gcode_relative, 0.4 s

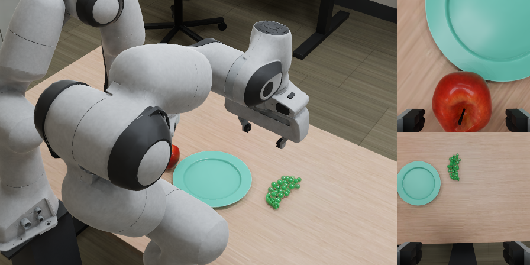R 334 -246 414, 2 0 -100, 2 -100 0, 78. L 433 154 78, -2 0 -100, -80 -60 2, 78. Camera -532 -757 1274, 59 48 -65, 63 -78 0

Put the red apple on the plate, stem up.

T2 G91 G1 X-0.2 Y0.4 Z-12.5 A0.1 B-0.1 C-0.2 S78.0
